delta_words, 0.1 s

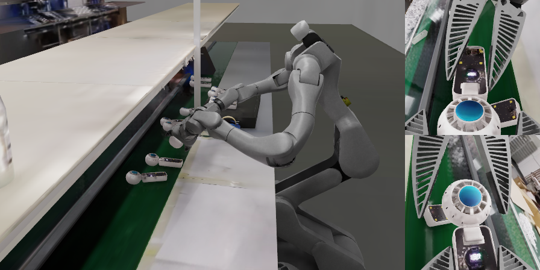R -106 683 1847, -71 40 -59, -63 -73 27, 47. L -112 680 1777, -30 56 77, 79 60 -12, 98. Camera 828, 0 34 94, 100 0 0

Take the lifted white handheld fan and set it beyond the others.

R right 0 tipaway 0 close 6 L left 4 up 1 tipaway 0 close 7
